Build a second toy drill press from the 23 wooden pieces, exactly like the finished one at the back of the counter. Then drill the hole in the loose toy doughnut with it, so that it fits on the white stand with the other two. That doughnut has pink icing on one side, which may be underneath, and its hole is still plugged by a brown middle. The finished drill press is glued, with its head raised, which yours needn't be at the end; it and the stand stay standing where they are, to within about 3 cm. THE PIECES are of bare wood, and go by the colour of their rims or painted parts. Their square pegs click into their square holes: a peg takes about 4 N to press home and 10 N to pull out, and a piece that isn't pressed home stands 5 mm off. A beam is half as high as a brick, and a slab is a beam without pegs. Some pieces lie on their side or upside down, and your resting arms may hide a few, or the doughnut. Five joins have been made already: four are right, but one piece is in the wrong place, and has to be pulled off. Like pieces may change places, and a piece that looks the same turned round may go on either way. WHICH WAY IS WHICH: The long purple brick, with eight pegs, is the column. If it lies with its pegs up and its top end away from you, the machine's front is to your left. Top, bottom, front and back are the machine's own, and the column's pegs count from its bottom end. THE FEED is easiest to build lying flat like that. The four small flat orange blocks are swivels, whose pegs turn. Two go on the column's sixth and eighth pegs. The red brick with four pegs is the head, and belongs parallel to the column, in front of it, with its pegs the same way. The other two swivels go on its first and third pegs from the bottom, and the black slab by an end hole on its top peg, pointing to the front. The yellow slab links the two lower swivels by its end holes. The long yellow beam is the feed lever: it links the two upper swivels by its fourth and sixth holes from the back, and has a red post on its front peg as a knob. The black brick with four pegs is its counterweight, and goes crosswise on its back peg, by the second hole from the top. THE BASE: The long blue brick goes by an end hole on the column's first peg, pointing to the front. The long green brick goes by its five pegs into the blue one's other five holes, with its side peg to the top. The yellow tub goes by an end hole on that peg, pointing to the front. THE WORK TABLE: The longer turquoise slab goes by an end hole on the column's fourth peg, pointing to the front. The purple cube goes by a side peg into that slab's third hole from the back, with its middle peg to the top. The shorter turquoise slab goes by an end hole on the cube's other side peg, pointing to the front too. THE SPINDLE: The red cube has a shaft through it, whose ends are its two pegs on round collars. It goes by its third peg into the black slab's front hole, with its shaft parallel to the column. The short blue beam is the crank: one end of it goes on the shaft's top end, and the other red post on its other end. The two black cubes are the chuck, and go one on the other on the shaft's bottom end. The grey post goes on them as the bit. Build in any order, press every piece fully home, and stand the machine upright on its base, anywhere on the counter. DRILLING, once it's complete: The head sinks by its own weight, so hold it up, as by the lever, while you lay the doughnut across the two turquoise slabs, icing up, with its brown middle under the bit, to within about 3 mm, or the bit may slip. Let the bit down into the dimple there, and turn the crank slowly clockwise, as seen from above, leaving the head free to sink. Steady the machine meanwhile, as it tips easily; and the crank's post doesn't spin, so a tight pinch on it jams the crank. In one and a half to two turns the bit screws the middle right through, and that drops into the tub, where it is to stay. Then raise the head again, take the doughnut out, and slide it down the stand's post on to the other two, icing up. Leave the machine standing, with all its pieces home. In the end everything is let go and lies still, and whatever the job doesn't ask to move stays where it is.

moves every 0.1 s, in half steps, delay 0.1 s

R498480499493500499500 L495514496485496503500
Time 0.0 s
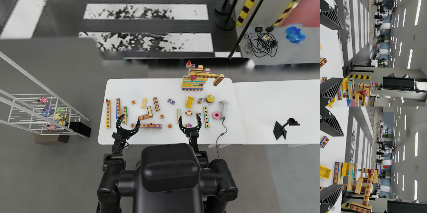C569 R547776344492505600600496508106e562745197 L449761336530501595595496470106e434742189

R494460498483500499500 L492528494471494504500
R472468490474502500500e525488482 L490526490467494506500e442476492
R453490482469502500500e525496495 L489526491468492508500e432480501
R441510478466498501500 L496526489467494509500
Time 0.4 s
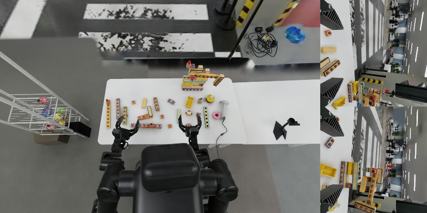C569 R545773343494521598600496507106e564744195 L446767335524522594597493477106e429740188

R448518478466500501500 L498526490467494506500
R484522482466502501500e504516529 L491520495469494506500
R514524483467502502500e522522539 L488520498469492506500
R542516490468500498500 L488518498468492508500e487532567
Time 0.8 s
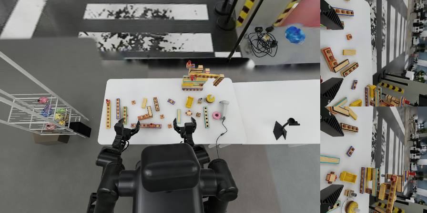C569 R538780337494547588600499507106e563746199 L446776332519547586598492483106e423742194

R553512495467502499500 L490516500468492508500e496538581
R558504501467504499500 L485518503470494509500
R559502504467504499500e500534611 L486518504471492507500
R559502507474504500500e549522607 L486518504469490506500
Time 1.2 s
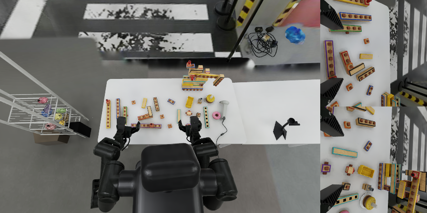C569 R548786333495569572600500507106e564752212 L444782329511569571599494490106e424749209

R545494511485504496500 L494504511485494503500e496512569
R554508500475504495500e609494597 L480512509482494506500
R564514498464504497500e621482614 L485528496469494506500
R576518495457504499500e625472619 L481534498467492506500
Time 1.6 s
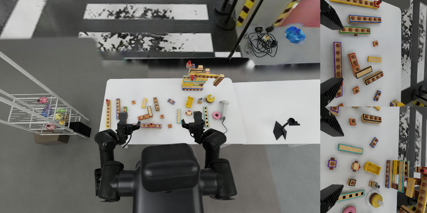C569 R553787334496577563600500507106e574754227 L443785329507579560600495496106e424752225

R575510497462504500500e621464601 L487526500473494504500e452482559
R579512498461506497500e622454591 L492524501476496504500e438472545
R571518498464506497500e610450577 L494524498479496506500
R552522499470506496500e587452558 L498522499482498506500
